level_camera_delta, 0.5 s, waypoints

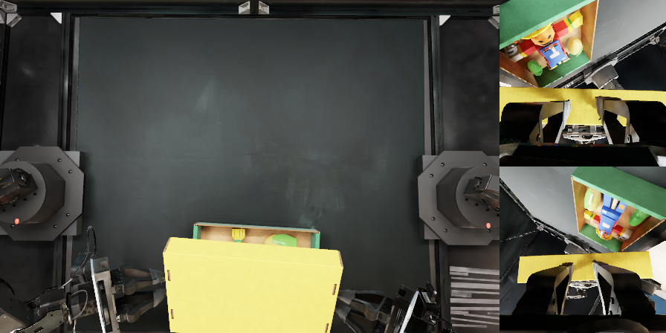R 157 654 -186, -78 51 36, -6 50 -86, 25. L -154 667 -163, 88 43 19, 6 -51 86, 24. Camera 847, 0 100 7, 100 0 0

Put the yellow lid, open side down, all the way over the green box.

R490516508467506484499 L509525502469493518499
